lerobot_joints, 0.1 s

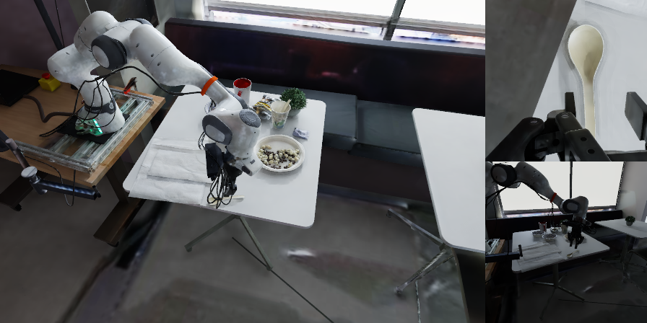R joints -12 50 -2 -76 -9 115 -35, 662 -194 62, -21 -12 -97, -47 88 -1, 46. Camera 955 -817 977, -23 63 -74, 94 34 0
{"j1.pos": -11.9, "j2.pos": 50.2, "j3.pos": -1.6, "j4.pos": -76.1, "j5.pos": -9.4, "j6.pos": 115.4, "j7.pos": -34.9, "grip.pos": 52}

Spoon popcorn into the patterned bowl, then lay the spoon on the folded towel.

{"j1.pos": -12.2, "j2.pos": 52.1, "j3.pos": -1.6, "j4.pos": -73.3, "j5.pos": -9.6, "j6.pos": 113.6, "j7.pos": -35.9, "grip.pos": 52}
